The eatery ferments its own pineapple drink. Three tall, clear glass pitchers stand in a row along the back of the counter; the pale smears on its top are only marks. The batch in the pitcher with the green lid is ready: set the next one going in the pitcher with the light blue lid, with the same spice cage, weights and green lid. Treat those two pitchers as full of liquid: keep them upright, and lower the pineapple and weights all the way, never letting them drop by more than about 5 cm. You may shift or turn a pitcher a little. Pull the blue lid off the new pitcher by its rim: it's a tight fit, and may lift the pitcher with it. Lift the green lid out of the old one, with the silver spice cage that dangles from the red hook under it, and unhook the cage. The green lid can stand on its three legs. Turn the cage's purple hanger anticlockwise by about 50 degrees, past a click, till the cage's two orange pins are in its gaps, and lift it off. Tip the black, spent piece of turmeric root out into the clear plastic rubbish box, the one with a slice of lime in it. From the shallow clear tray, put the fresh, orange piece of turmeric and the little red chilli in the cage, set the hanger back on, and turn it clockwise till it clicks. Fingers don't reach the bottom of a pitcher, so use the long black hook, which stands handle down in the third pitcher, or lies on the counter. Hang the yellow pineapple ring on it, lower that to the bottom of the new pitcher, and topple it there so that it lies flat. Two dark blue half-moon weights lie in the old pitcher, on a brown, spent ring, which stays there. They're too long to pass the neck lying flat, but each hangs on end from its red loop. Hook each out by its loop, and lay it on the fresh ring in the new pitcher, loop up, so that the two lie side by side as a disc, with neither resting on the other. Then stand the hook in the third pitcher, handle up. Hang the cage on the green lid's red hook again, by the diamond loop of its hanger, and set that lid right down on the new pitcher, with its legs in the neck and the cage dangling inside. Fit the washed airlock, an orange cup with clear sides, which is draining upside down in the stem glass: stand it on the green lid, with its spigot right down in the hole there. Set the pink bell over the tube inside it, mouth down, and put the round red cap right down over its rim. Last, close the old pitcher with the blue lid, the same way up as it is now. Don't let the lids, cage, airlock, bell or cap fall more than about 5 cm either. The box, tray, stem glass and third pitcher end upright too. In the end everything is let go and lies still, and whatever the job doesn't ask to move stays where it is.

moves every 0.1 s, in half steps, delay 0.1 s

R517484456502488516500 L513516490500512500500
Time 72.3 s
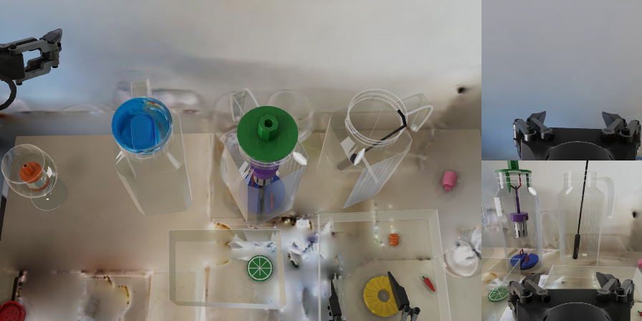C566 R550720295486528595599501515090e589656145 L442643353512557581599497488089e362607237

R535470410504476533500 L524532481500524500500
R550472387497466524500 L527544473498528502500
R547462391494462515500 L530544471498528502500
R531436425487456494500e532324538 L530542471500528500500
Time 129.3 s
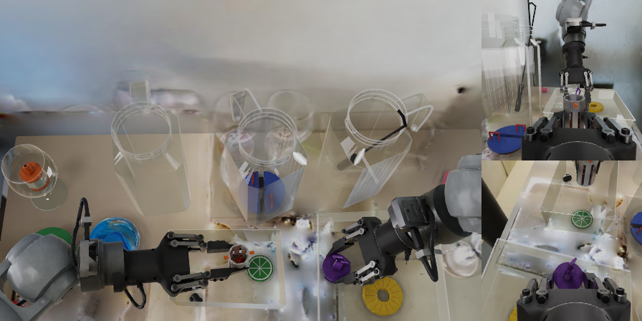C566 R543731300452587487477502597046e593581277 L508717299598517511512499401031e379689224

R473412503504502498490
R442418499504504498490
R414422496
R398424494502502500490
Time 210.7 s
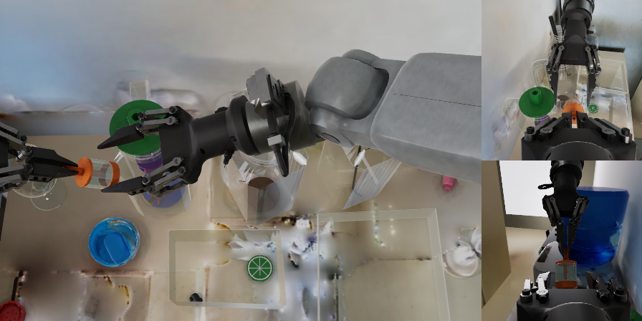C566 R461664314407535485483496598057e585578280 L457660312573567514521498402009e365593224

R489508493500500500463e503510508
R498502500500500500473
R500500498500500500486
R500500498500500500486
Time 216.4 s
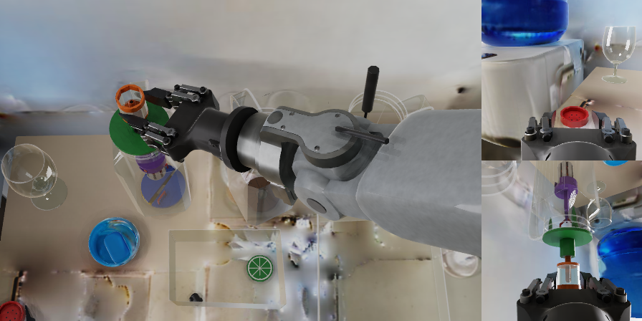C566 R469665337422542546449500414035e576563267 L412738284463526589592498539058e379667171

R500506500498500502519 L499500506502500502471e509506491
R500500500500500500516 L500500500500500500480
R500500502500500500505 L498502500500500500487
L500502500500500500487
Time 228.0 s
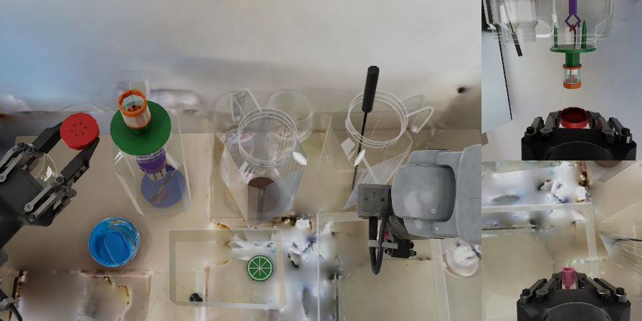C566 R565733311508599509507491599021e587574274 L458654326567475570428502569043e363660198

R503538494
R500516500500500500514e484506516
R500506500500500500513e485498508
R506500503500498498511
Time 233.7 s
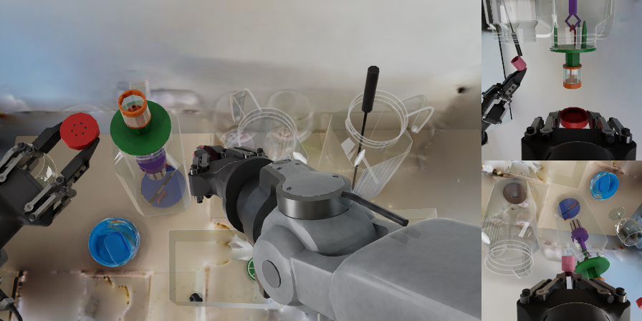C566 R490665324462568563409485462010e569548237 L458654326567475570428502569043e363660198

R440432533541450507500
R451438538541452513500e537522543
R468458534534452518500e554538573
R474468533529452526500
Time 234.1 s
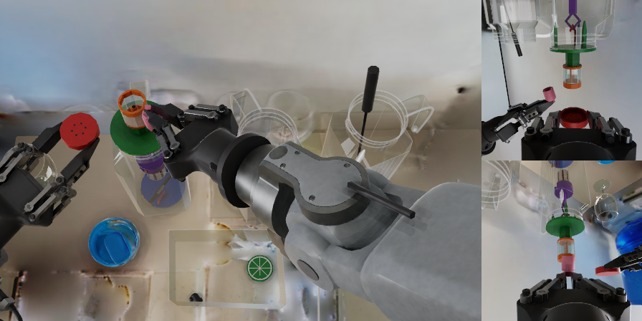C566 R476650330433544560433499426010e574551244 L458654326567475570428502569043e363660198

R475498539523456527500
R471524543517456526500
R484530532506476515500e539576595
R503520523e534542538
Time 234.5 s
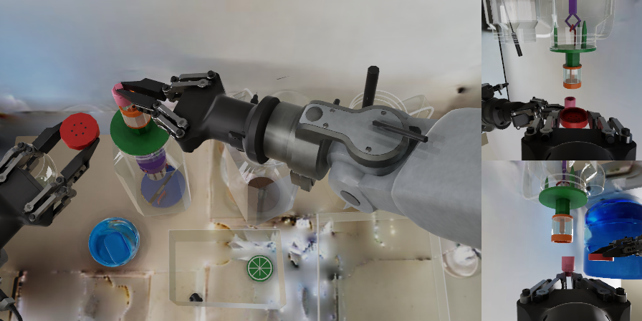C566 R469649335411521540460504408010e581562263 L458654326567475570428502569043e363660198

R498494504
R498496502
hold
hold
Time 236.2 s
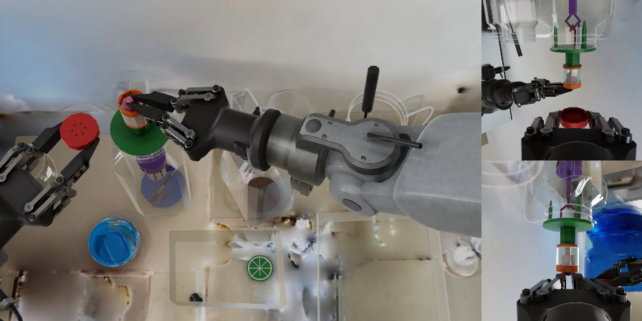C566 R470658336410520539461503408017e589575274 L458654326567475570428502569043e363660198

hold
hold
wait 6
R515490508497500496500 L520500519509500491490
R530478516493500491500 L540500537518500482490
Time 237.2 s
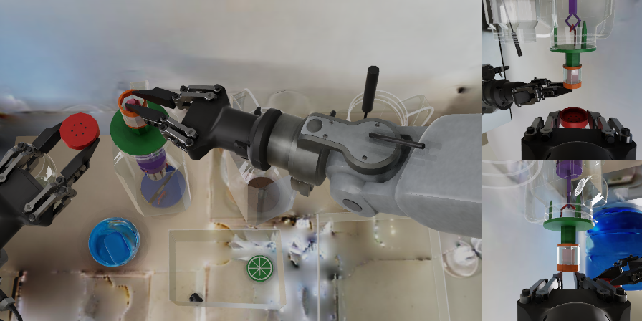C566 R470659336410522538461501408019e592575272 L459654327566472569428501569043e366666200

R540466533493502489500e546496455 L543506545516500482490e576648539
R539464543495504489500e539496460 L539506543512500485490e582630534
R535458545497504492500 L531506540507498493490
R533464540495502491500 L528508538
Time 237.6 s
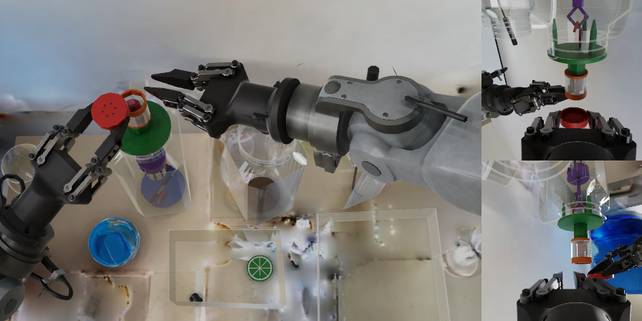C566 R477655341413532538460499408019e596574266 L467655334563459566428502570043e377686207

R521474527 L515504522
R510486515 L503504508e514514504
R504500502 L500504504e508508497
R504502500 L498502502
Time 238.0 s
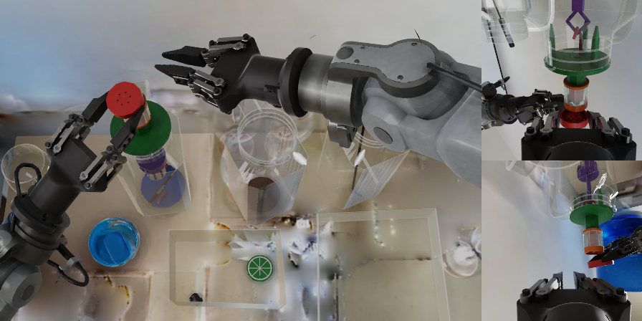C566 R480651345414535538459499409019e597572263 L470655338563458566428501570043e381691210

R504502500 L498502502
hold
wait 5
L502508504
L505512509
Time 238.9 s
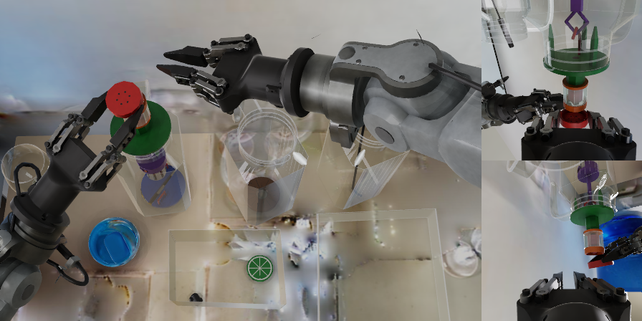C566 R480651346414535538459499409019e597572263 L470656338563459566428501569043e382692210

L507512507
L505508505e520520498
L504506502e523520495
L500504502
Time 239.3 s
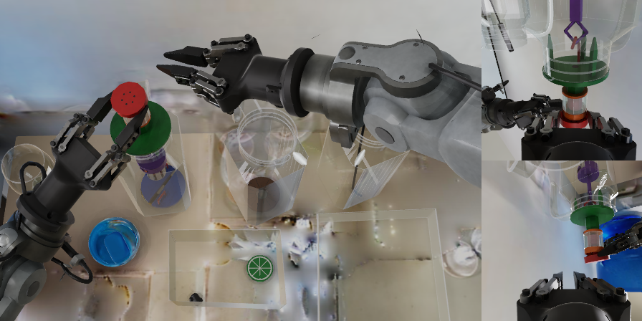C566 R480651346414535538459499409019e597572263 L471658339563459566428501569043e384694211

hold
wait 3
L500502500
L502504500498500502490
L502504502496500503490
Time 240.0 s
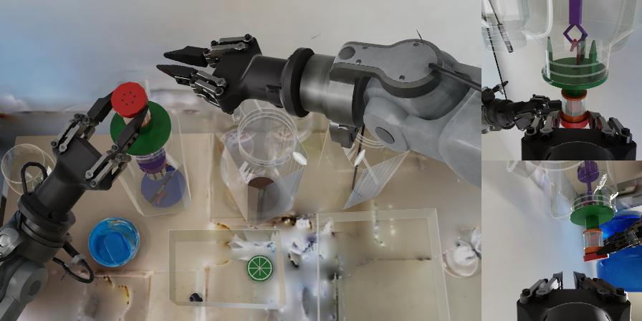C566 R480651346414535538459499409019e597572263 L471659339563459566428502569043e385695210

L502500500495500505490
L502500500493500505490
L502502500493500507490e491490495
L500502498491500509490
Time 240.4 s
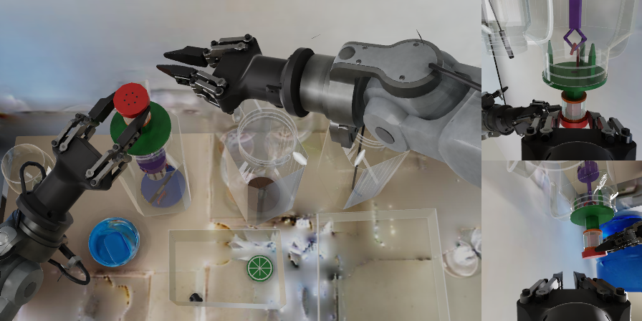C566 R480651346414535538459499409019e597572263 L471660340564465568428502569043e383693210

L500504498491500509490
L500504498493500507490
L500504498493500505490
L500504498
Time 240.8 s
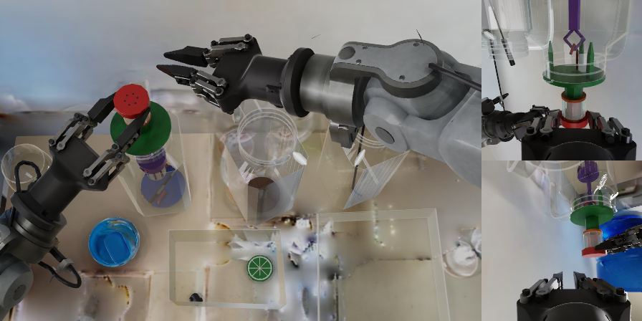C566 R480651346414535538459499409019e597572263 L471661340566472570428502569043e380691209

hold
hold
hold
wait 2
L502502500500502500517
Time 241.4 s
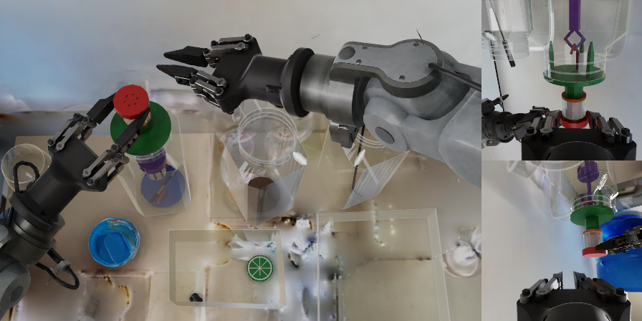C566 R480651346414535538459499409019e597572263 L471661340566474570428502569043e380690209

L502502500500502500517
L500500500500500500513
L500496500
L500496500
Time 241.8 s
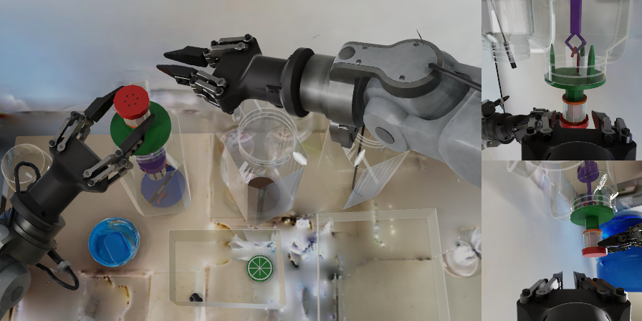C566 R480651346414535538459499409019e597572263 L471662340567474570428502569058e379688208

L500496500
L500496500
R524512517495510491500 L472524468493500509506
R547524532490518483500 L443552439484502518506
R557526541489520478500 L440578430474502531510
R557524543490520479500 L452590434467504538507
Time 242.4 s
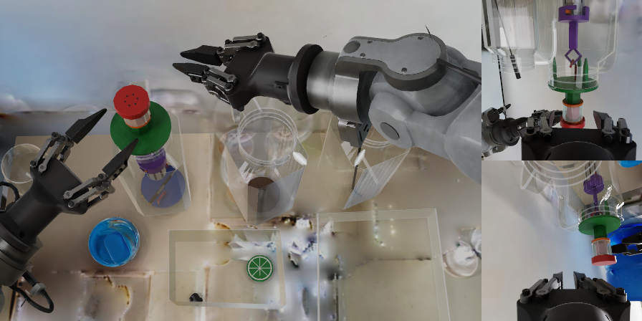C566 R488655350422546543451497413019e595569260 L462672331569491572428501569066e370673200

R559522543490522479500e464464484 L457594436461506542520
R562522540490522479500e458464483 L459598441458506545517e474392467
R566516540490524481500 L461596443460508546514e489434473
R568510538490526483500 L460594447462512544506
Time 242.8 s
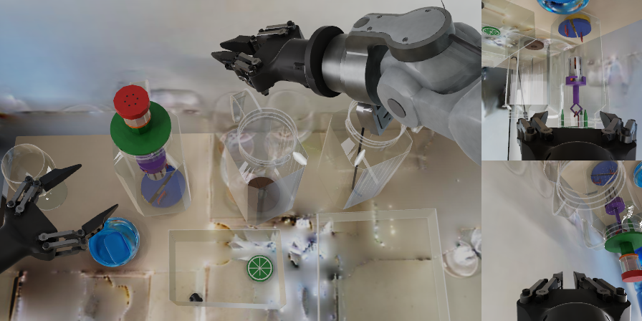C566 R498660356435558549439498421019e590564257 L454691320569529567430500572084e362651193

R568504536490526487500 L459598453462514544500
R568500534491526489500 L461602457462512544500
R542498523497516492500e475482489 L475608471467510540500
R513496510500506496500e478486495 L492610483472510535500
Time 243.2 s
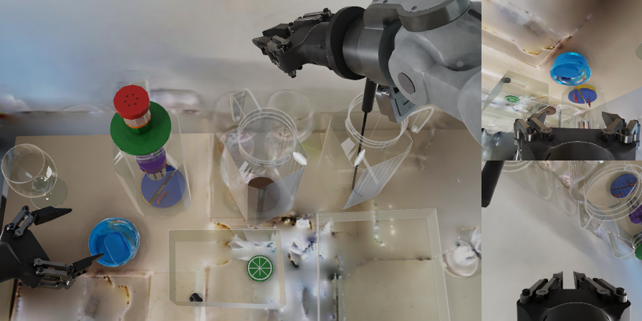C566 R512661363450567555425499434019e587560255 L446716310556569545438500578088e359642200

L497568490484506518500
L497524494495502505500
hold
hold
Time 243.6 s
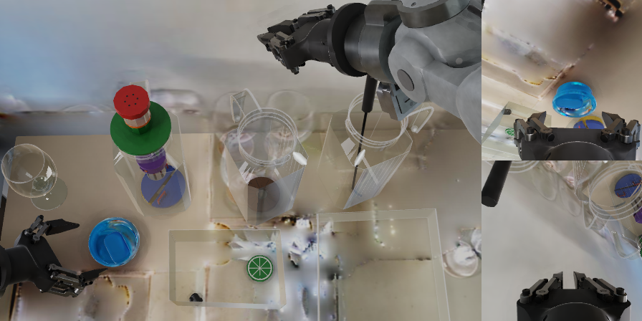C566 R512661363451567555425500434019e585559254 L446725308551577539440500580088e356632216

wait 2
L516528514
L533556526
L528562519
L521552513
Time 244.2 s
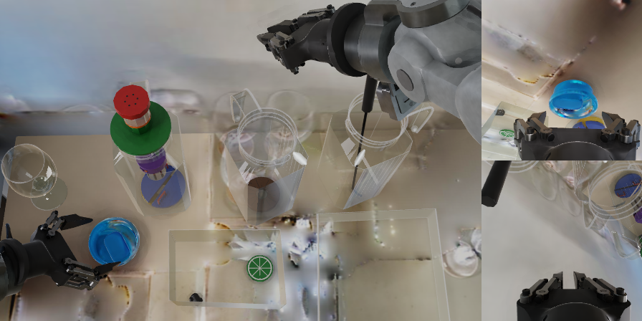C566 R512661363451567555425500434019e585559254 L451732312552576539439500580088e357626229

L509526509498500502482
L502508504498500502482
L500500504500500500487
L500500502500500500489
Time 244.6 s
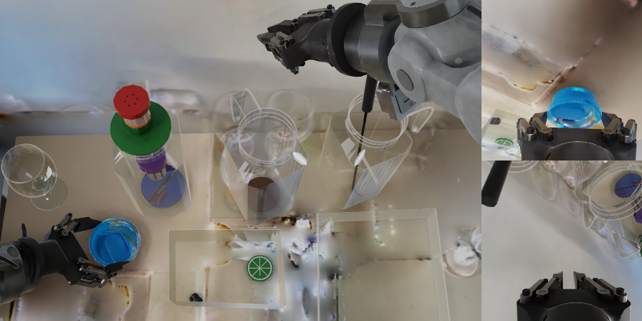C566 R512661363451567555425500434019e585559254 L453735313551577538439501580083e359624238

L498500502500500500489
L498500502500500500489
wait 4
L508458481500514500490
L519418460500526500490
L549398462502528498490
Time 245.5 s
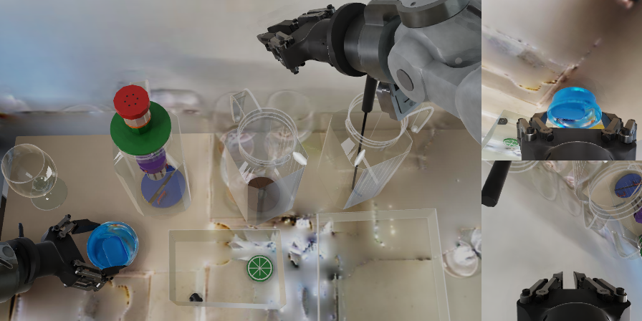C566 R512661363451567555425500434019e585559254 L454729309554578532447501585083e358623234

L571404464504526498490
L583406482504516498490
L585406496502508498490
L584406508502502500490
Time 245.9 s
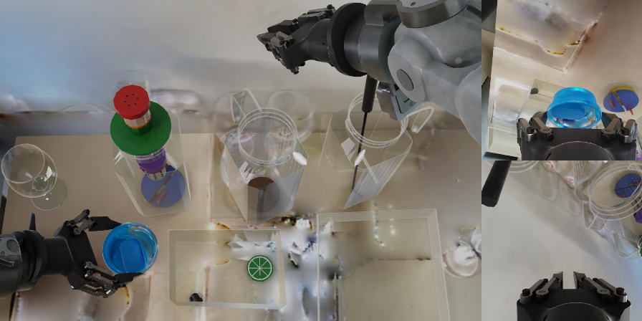C566 R512661363451567555425500434019e585559254 L466713305558577527456502590083e358621231

L583406516502498500490
L582404522504496500490
L579404526504494500490e548414570
L579402530504492500490e559402566
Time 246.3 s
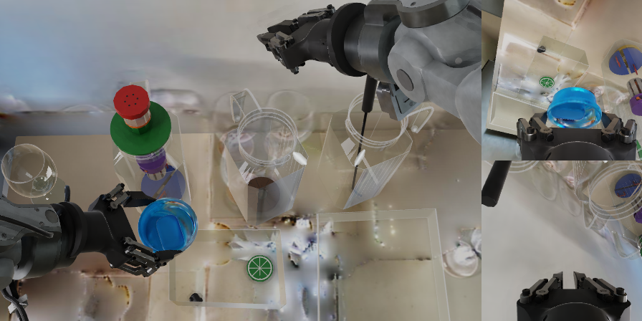C566 R512661363451567555425500434019e585559254 L484692309557577529451503587083e366607247

L576400537504492500490
L573404547504492500490
L570406555504492500490
L568422569504494500490e582418540
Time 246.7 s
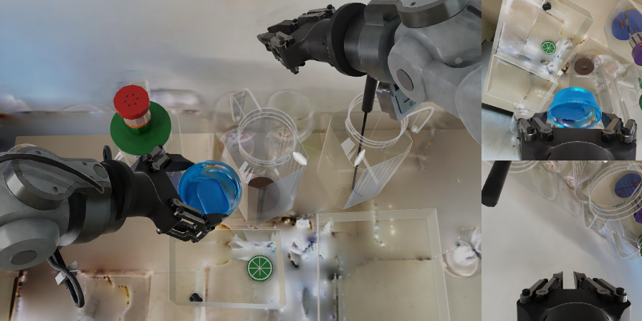C566 R512661363451567555425500434019e585559254 L497676316554577532446502584083e377592258

L567438581504494500490e588424541
L566480589
L572510591
L542518553
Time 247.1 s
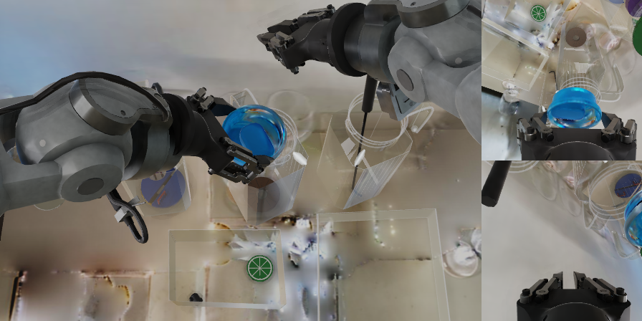C566 R512661363451567555425500434019e585559254 L511668331553577535444501583083e393580267

L514502520e519494510
L504496500e506490497
hold
hold
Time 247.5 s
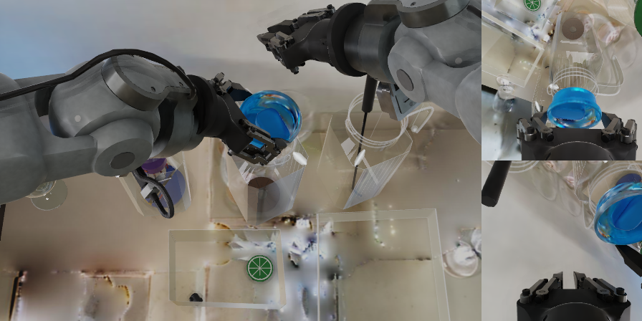C566 R512661363451567555425500434019e585559254 L515669336553577536443501582083e399580272

hold
L502506498495492495490
L502514500489484493490
L500520498489484493490
L500520498489486495490
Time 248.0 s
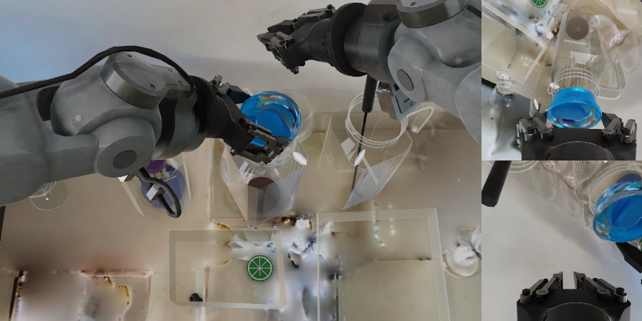C566 R512661363451567555425500434019e585559254 L515670336553577536438507578083e399580273

L498518498492492497490
L500512502
L498510504
L495508505
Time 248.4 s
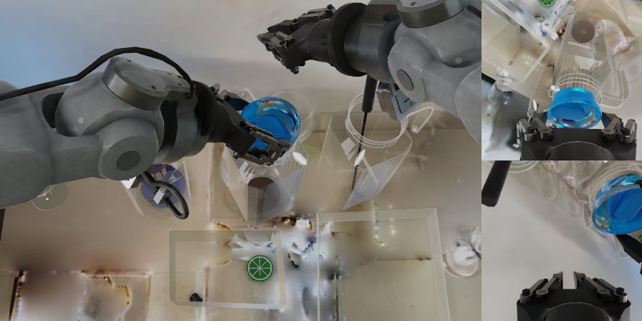C566 R512661363451567555425500434019e585559254 L515673336553577535434511574083e399582274

L495506505502502500490
L498506504
L500508502504506502490
L500508498505508505490
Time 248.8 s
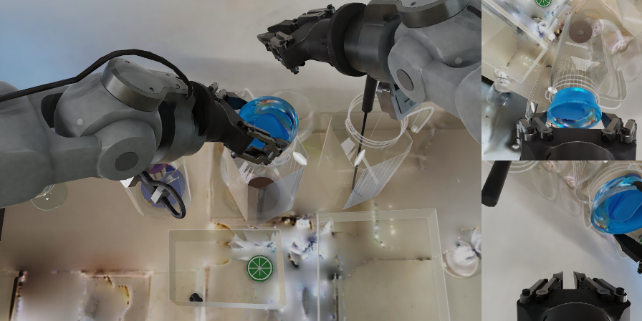C566 R512661363451567555425500434019e585559254 L514674337553577536436509576083e399582275

L500508498505510505490
L502510496507512505490
L500512496505510505490
L501512494505508505490
